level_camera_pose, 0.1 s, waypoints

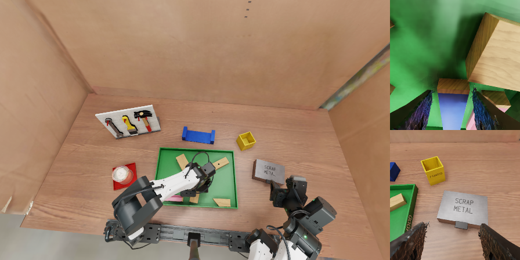R 351 684 131, 9 58 81, 99 -1 -11, 57. L -44 854 146, -24 97 2, -1 2 -100, 47. Camera 881, 1 87 48, 100 -1 0
R588671283509558581599499489057 L489713286476597502499502400047

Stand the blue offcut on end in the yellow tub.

R587668284508556582600500490059 L489715286474597501498500400046
